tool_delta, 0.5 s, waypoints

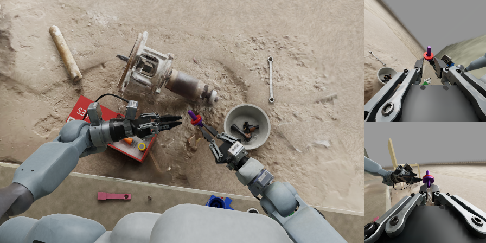R 53 1154 235, -71 2 70, 70 2 71, 10. L -13 1149 248, 98 -13 13, -1 -75 -66, 28. Camera 1551, 0 98 21, 100 0 0

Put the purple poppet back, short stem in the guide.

R500500500500500500490 L522502504500480502499
